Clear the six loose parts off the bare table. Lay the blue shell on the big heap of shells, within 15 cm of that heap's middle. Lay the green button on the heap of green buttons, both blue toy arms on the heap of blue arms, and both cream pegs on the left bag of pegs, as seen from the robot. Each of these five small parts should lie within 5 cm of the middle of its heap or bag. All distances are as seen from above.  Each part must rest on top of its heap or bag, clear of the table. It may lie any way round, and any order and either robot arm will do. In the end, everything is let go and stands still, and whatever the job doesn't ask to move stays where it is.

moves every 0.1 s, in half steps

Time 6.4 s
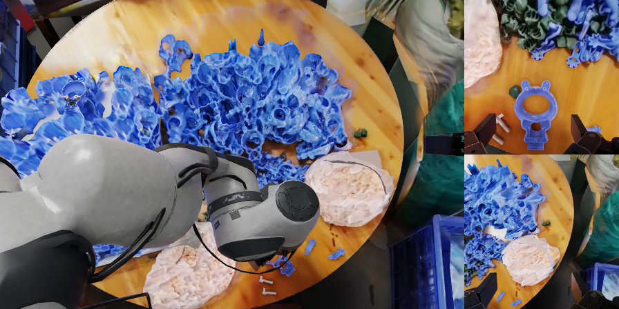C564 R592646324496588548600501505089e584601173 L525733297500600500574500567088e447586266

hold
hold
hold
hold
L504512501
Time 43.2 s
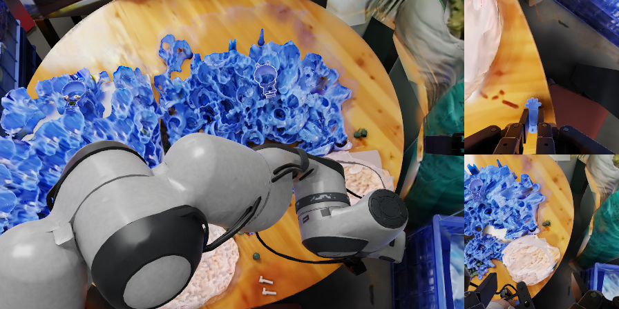C564 R592646324496588548600501505089e584601173 L565742297502600499545498411013e470607279

L420424582501448503490
L401438593501432504490
L392452596500422506490
L392462596500414506490
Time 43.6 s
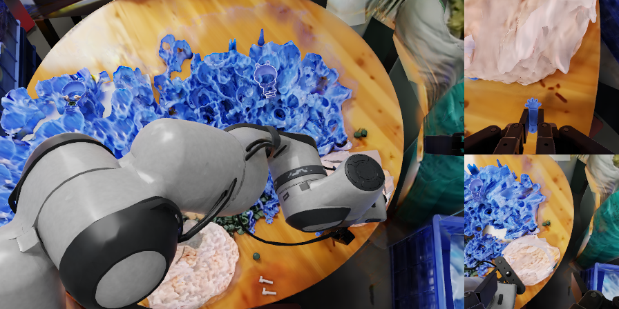C564 R592646324496588548600501505089e584601173 L554737312501600499572498431013e463602278

L400466592501408504490
L405466589501404503490
L409466589502402501490
L411466589502404501490
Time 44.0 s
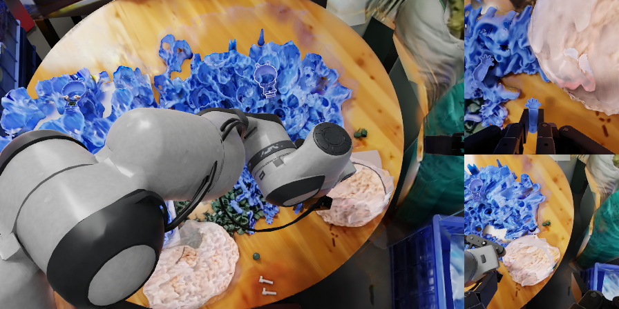C564 R592646324496588548600501505089e584601173 L541736326500600499596500473013e459599278

L413466590502406501490
L415470591502414501490
L417474589502420501490
L434488578503434499490
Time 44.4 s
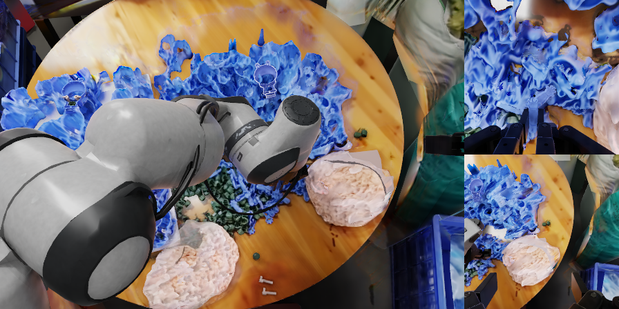C564 R592646324496588548600501505089e584601173 L528735340499600499599501516013e457598278

L448498563501444498490
L473508540501464498490
L491514520501480498490
L505514510499490496490
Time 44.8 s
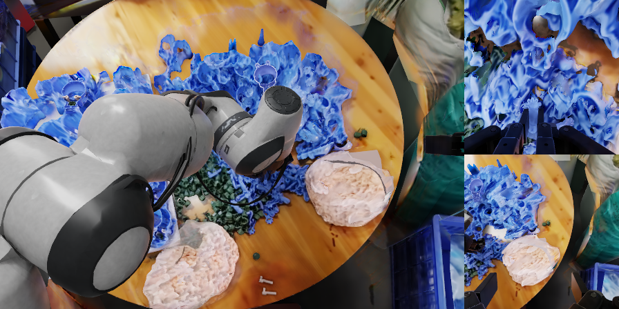C564 R592646324496588548600501505089e584601173 L522737345498600500594502534013e456598279

L510512507
L510504507
L508498509
L507492511
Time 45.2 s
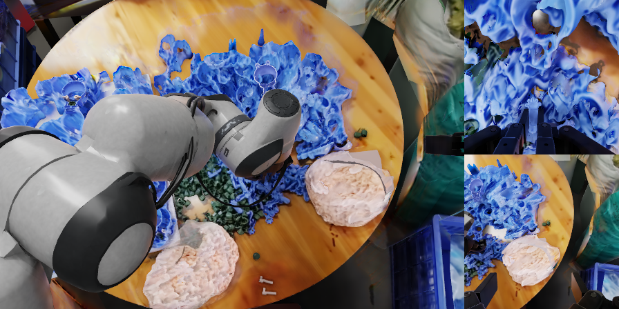C564 R592646324496588548600501505089e584601173 L522739345499600500594501535013e456600280

L507492511
L507492511
L507492511
L505492510
L505496506
hold
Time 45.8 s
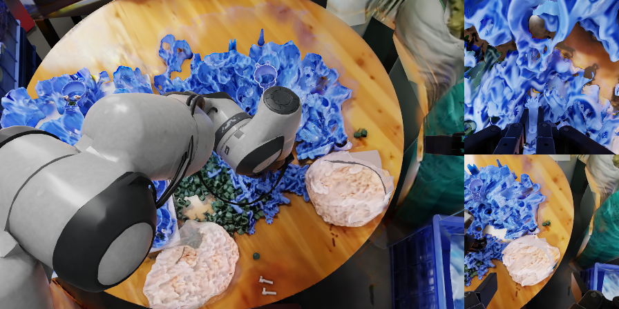C564 R592646324496588548600501505089e584601173 L523738346500600500593500536013e456600281

hold
hold
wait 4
L498498499499502502514
L498498499499502502513
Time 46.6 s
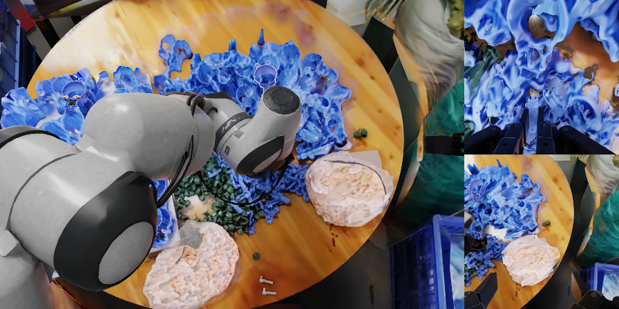C564 R592646324496588548600501505089e584601173 L523738347500600500593500536016e456600281

L498498499499502502513
L498498499499502502506
hold
hold
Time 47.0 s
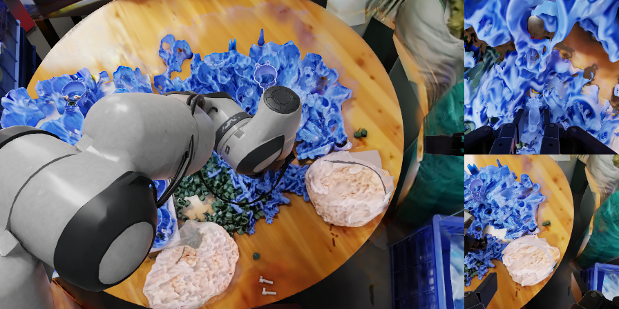C564 R592646324496588548600501505089e584601173 L523738347500600500593500536026e456600281

hold
hold
hold
hold
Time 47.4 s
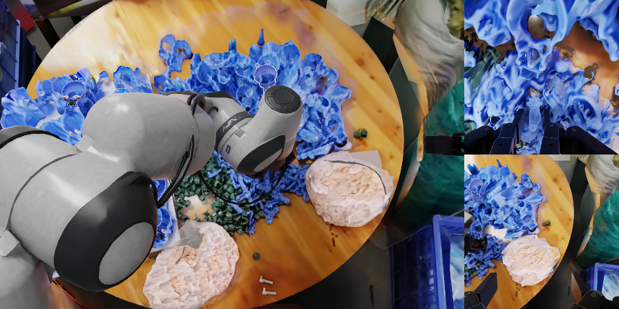C564 R592646324496588548600501505089e584601173 L523738346500600499593501536026e456600280

hold
L499484497
L499470497
L500456468500504500500
L499446437500508500500
L497450384500516500531
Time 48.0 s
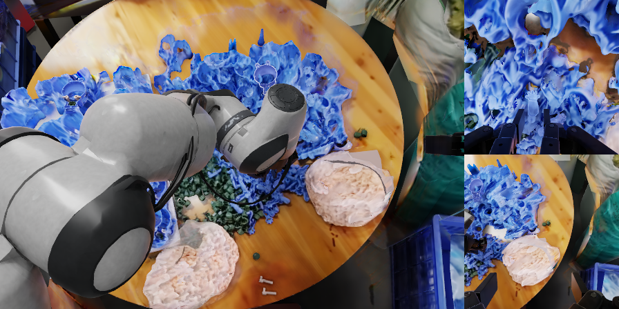C564 R592646324496588548600501505089e584601173 L525734344500600499594501533027e456597278

L490460339500522500531
L483472310500528500529
L480480299503532497521
L476484297506534495512
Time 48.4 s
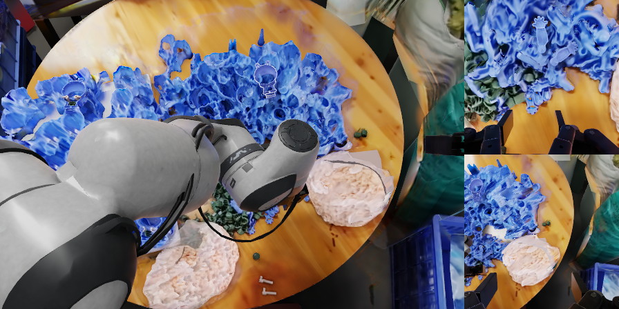C564 R592646324496588548600501505089e584601173 L526732318498600497598502519056e455589268

L475484301506536495500
L474486305506536495500
L474486311508534496500
L474494337508530496500
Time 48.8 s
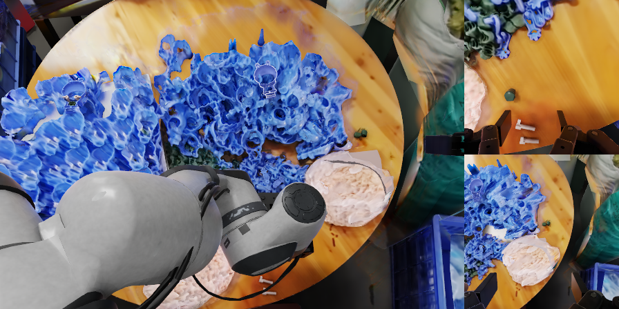C564 R592646324496588548600501505089e584601173 L526732289498600496600502500057e454583255

L473502359508526496500
L476514411508516496500
L480524452506508494500
L486518483506500494500
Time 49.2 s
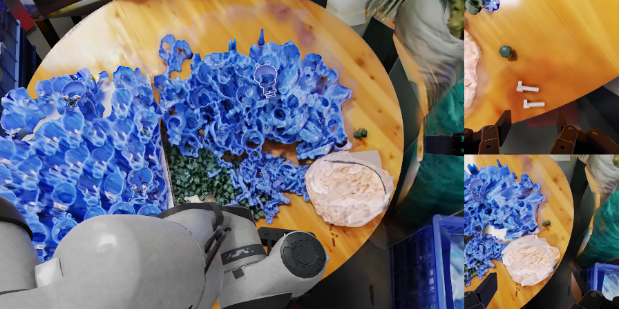C564 R592646324496588548600501505089e584601173 L524735274497600498599502489057e454580249

L490512499506498495500
L496506501504496495500
L501504498504496495500
L501504496504496495500
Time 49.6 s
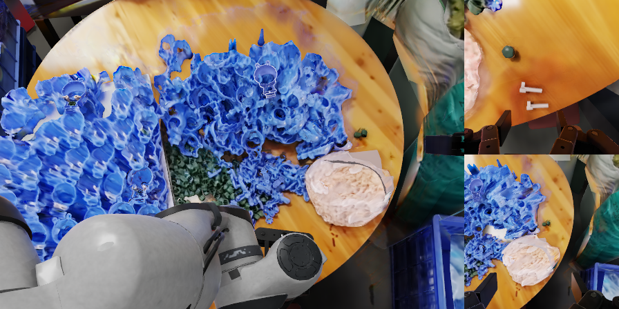C564 R592646324496588548600501505089e584601173 L523735274498600498599502489057e454580249

L501504496504496495500
L499504496504496495500
L497502497
hold
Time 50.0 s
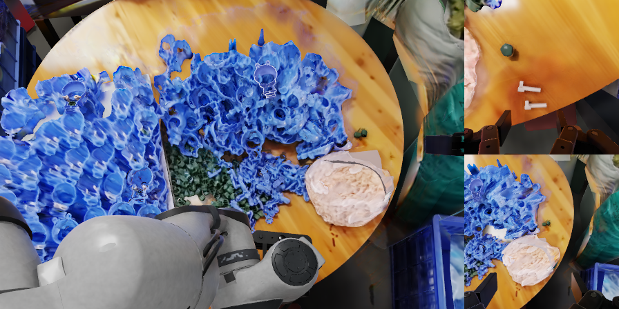C564 R592646324496588548600501505089e584601173 L523736274500600500600500490057e454581249

hold
L499498502
L501496503
L499496502
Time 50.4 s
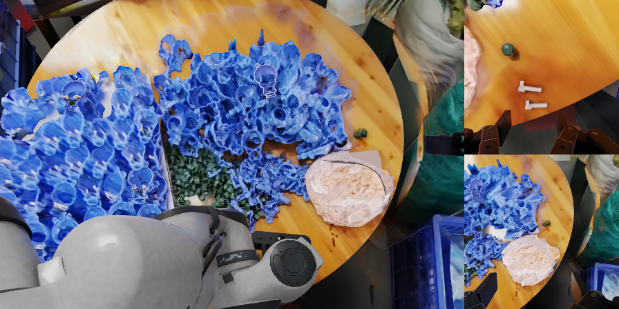C564 R592646324496588548600501505089e584601173 L523736274500600500600500491057e454580249

hold
L499496502
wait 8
L500510500
L503516499
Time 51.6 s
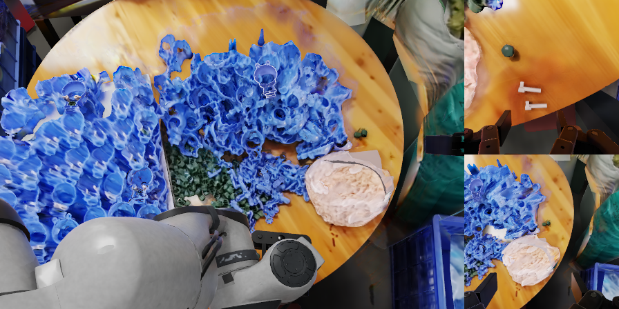C564 R592646324496588548600501505089e584601173 L523736274500600501600500490057e454580249

L503516499
L505524497497498501500
L509530497
L509530497496496501500
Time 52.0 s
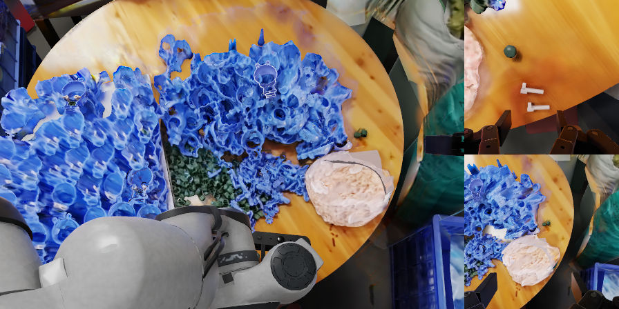C564 R592646324496588548600501505089e584601173 L522737274499600502600501490057e455581249

L513536498496496499500
L517538499494496498500
L519534500
L519534500
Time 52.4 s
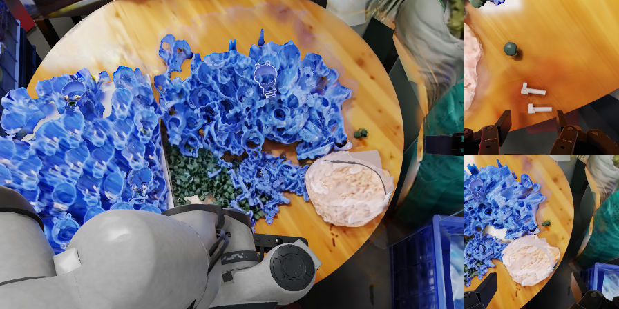C564 R592646324496588548600501505089e584601173 L522740274498600501600502492057e457582251

L518534502
L518532502
L518532502
L519530500
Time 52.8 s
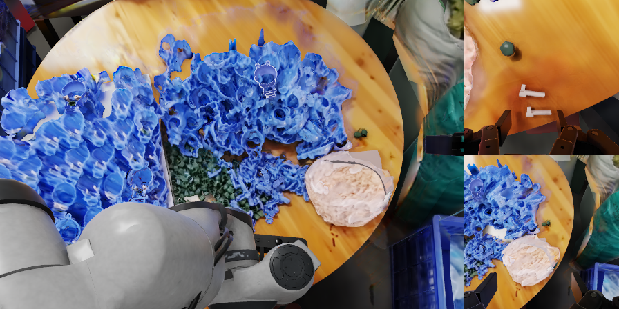C564 R592646324496588548600501505089e584601173 L522742274498600501600502492057e458583253

L516526501
L515524500
L510520501
L508518501
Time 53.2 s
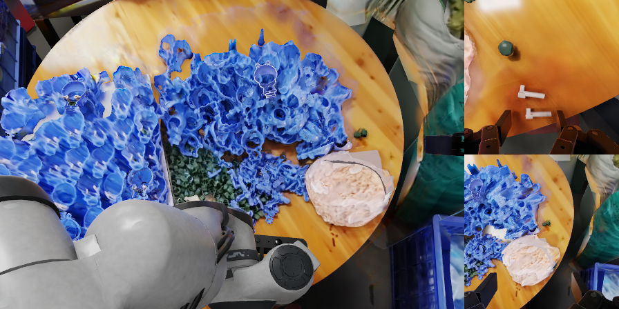C564 R592646324496588548600501505089e584601173 L522743274498600500600502492057e459584254

L508518501
L511518499
L511516499
L511516499
L511516499
L509516499
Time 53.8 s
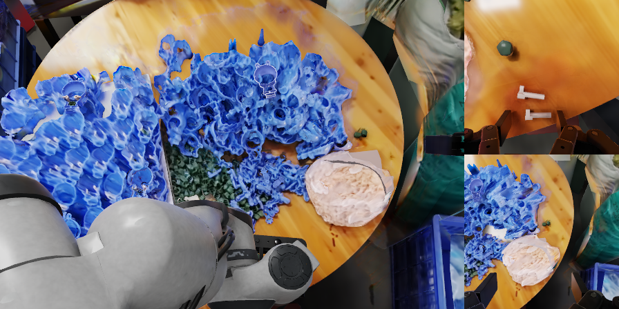C564 R592646324496588548600501505089e584601173 L522744274499600500600501492057e459584255

L508512501
L508508501
L506502502
hold
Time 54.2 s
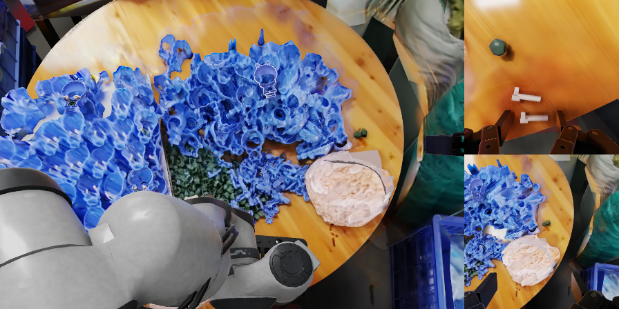C564 R592646324496588548600501505089e584601173 L523746274499600499600500492057e461586257

L499496502
L497496501
L496496501
L496496501
L496496501
L496496501
L496496501
L496496501
L496496501
L496496501
L496496501
L496496499
L496498499
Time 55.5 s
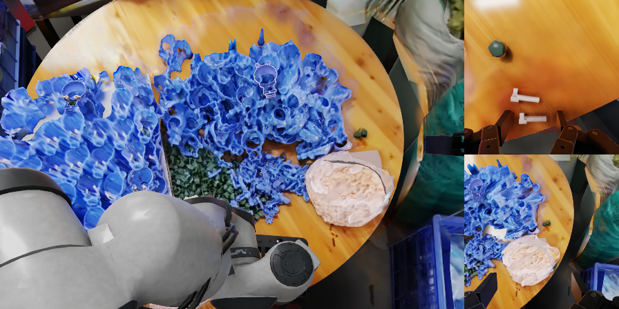C564 R592646324496588548600501505089e584601173 L523745274500600499600500492057e460586257

L496498499
hold
hold
hold
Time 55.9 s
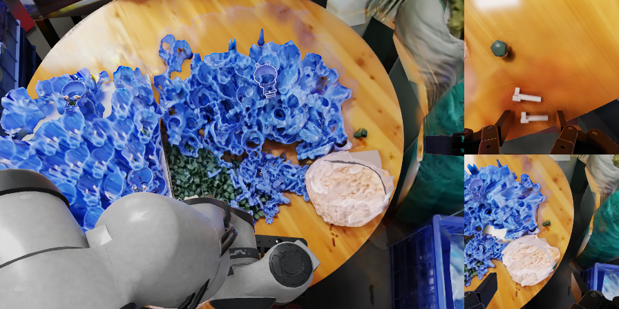C564 R592646324496588548600501505089e584601173 L523745274500600499600500492057e460585257

hold
hold
L500500500500500500460
L500500500500500500460
L500500500500500500460
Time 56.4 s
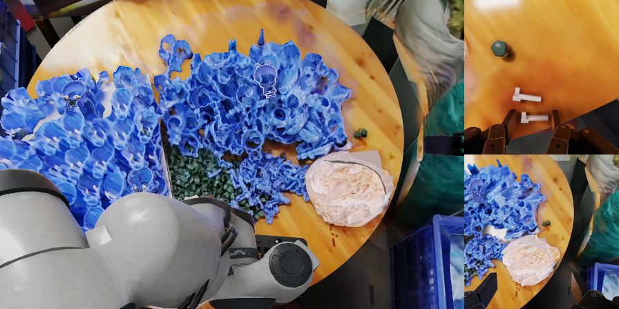C564 R592646324496588548600501505089e584601173 L523745274500600499600500492042e460585257

L500500500500500500460
L500500500500500500463
L501500498500500500470
L501502498500500500470
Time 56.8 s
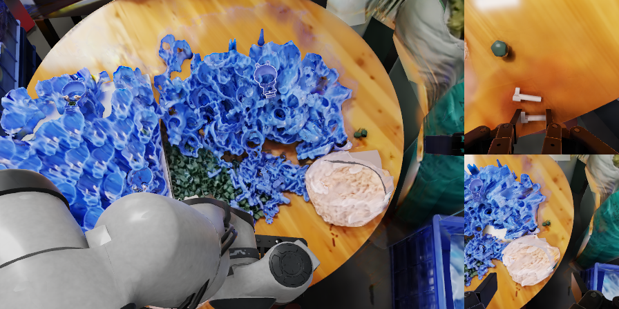C564 R592646324496588548600501505089e584601173 L523745274500600499600500492031e460585256

L501502498500500500470
L500500500
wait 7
L500486500
L500470500
L484440503500510500490
L466412508500520500490
L421400525499540502490
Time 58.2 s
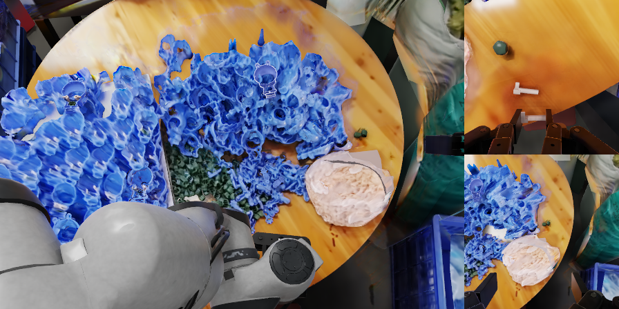C564 R592646324496588548600501505089e584601173 L523738274501600498599499488031e456582251

L379398537501556503490
L343414547503572503490e414452320
L321426548504584501490e417466325
L319446548504588501490e424478350
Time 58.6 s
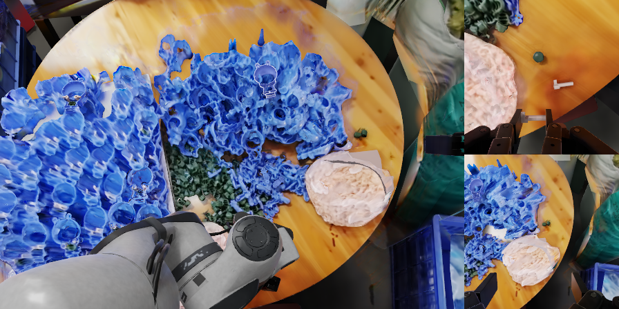C564 R592646324496588548600501505089e584601173 L505728279499600497592500460031e445575234

L322460546502590501490e429488379
L355484534500580500490e450494427
L395504521498566499490
L446518504498542499490
